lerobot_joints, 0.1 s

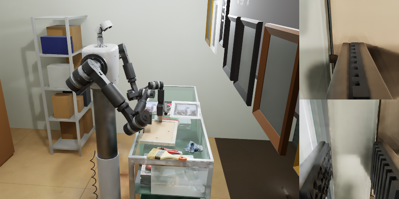R joints -48 80 21 -106 44 108 -7, 291 -123 31, 1 0 -100, 100 -6 1, 24. L joints -109 -104 150 -95 -12 114 -63, 411 64 32, 0 -5 -100, -6 -100 5, 0. Camera 511 -1779 877, -9 93 -34, 100 10 0
{"right_j1.pos": -48.4, "right_j2.pos": 80.1, "right_j3.pos": 20.7, "right_j4.pos": -105.9, "right_j5.pos": 44.2, "right_j6.pos": 107.8, "right_j7.pos": -7.3, "right_grip.pos": 30, "left_j1.pos": -108.9, "left_j2.pos": -103.8, "left_j3.pos": 150.1, "left_j4.pos": -95.4, "left_j5.pos": -12.0, "left_j6.pos": 113.7, "left_j7.pos": -62.7, "left_grip.pos": 0}

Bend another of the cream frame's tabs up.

{"right_j1.pos": -48.1, "right_j2.pos": 80.0, "right_j3.pos": 20.6, "right_j4.pos": -105.6, "right_j5.pos": 44.7, "right_j6.pos": 108.1, "right_j7.pos": -7.4, "right_grip.pos": 0, "left_j1.pos": -109.6, "left_j2.pos": -102.8, "left_j3.pos": 150.6, "left_j4.pos": -95.7, "left_j5.pos": -13.2, "left_j6.pos": 113.8, "left_j7.pos": -63.5, "left_grip.pos": 0}
